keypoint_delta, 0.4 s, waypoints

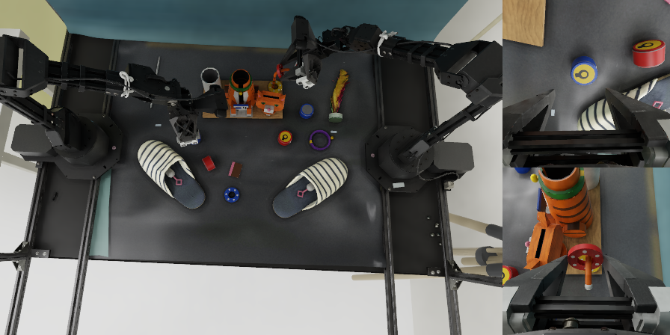R 102 824 486, -71 70 -2, 1 4 100, 43. L -170 864 325, 0 100 -1, 22 -1 -98, 62. Camera 943, 1 97 23, 100 -1 0

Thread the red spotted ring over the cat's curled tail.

R471489502539533518538528494 L502529495502500496500500505
